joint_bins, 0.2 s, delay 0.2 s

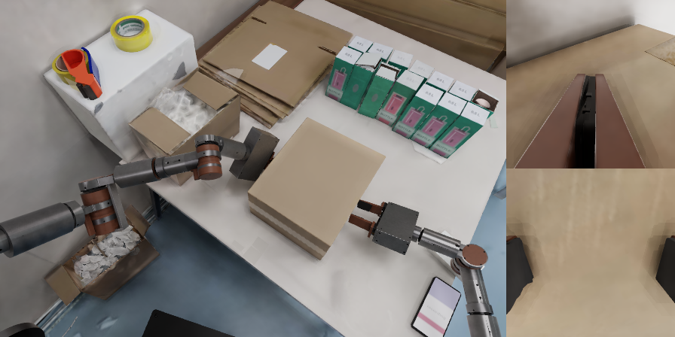R joints -77 34 79 -81 134 66 121, 536 -347 845, 23 94 -23, -85 31 43, 72. L joints -144 -99 143 -64 -27 60 -130, 633 -79 842, 43 -55 -72, 73 -26 64, 0. Camera 133 -151 1678, 47 14 -87, 29 -96 1

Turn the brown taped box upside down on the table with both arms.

122 124 132 129 133 131 123 255 129 131 128 125 126 129 129 0
